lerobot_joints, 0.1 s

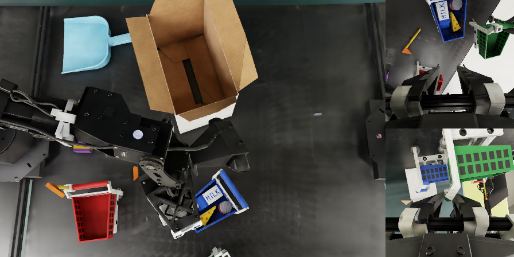R joints 54 38 -18 -56 92 -52, -279 -57 149, 68 53 -51, -52 83 18, 11. L joints -12 11 -5 -15 80 -37, -146 61 218, -27 -1 -96, -86 -45 24, 29. Camera -165 8 802, 24 3 -97, 1 -100 -3
{"right_j1.pos": 54.0, "right_j2.pos": 38.2, "right_j3.pos": -17.7, "right_j4.pos": -55.7, "right_j5.pos": 92.4, "right_j6.pos": -51.8, "right_grip.pos": 16, "left_j1.pos": -12.1, "left_j2.pos": 10.7, "left_j3.pos": -5.0, "left_j4.pos": -15.1, "left_j5.pos": 80.4, "left_j6.pos": -37.3, "left_grip.pos": 43}

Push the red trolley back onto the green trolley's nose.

{"right_j1.pos": 51.5, "right_j2.pos": 44.5, "right_j3.pos": -30.2, "right_j4.pos": -56.9, "right_j5.pos": 94.9, "right_j6.pos": -57.1, "right_grip.pos": 0, "left_j1.pos": -16.2, "left_j2.pos": 2.1, "left_j3.pos": 2.2, "left_j4.pos": -10.1, "left_j5.pos": 78.4, "left_j6.pos": -39.2, "left_grip.pos": 42}
